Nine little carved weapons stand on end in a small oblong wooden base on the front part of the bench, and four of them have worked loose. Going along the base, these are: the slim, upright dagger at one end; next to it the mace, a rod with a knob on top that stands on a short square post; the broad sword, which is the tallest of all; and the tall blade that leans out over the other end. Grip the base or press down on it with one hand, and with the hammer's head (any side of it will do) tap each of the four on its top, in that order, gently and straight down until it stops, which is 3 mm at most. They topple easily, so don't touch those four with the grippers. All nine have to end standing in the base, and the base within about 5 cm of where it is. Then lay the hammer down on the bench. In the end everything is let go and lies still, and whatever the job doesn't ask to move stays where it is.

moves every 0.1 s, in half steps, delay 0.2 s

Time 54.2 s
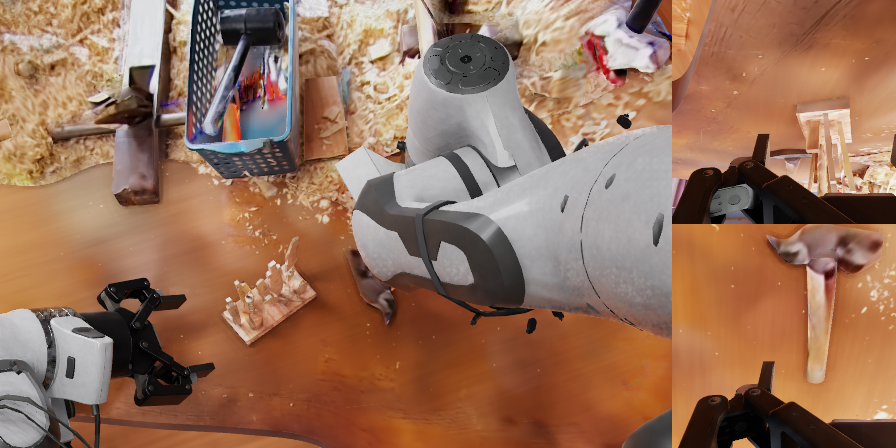C565 R531715350505600503455500589089e554575261 L461726321564570530457500590089e374606234

hold
hold
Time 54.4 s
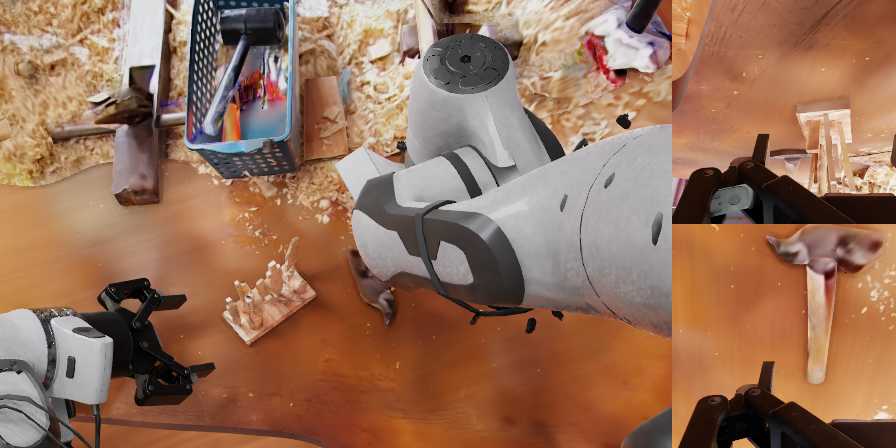C565 R531715350505600502455500589089e554575261 L461726321564570530457501590089e374607234

hold
hold
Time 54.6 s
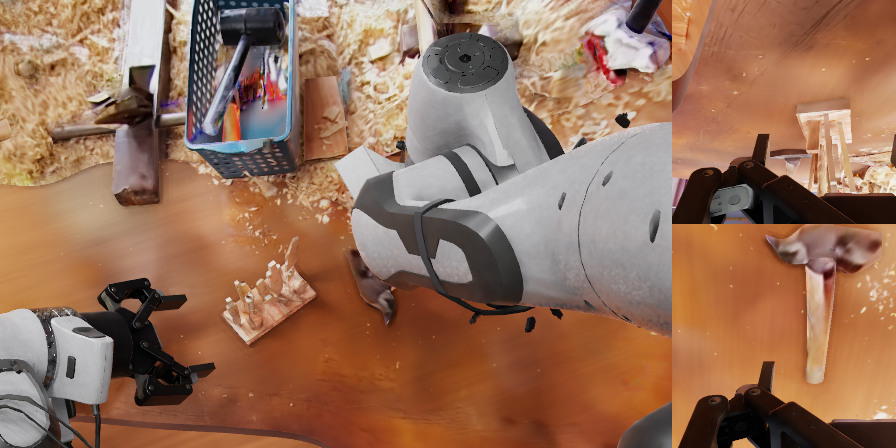C565 R531715350506600502455500589089e554575262 L461726321564570530457501590089e374607234

done
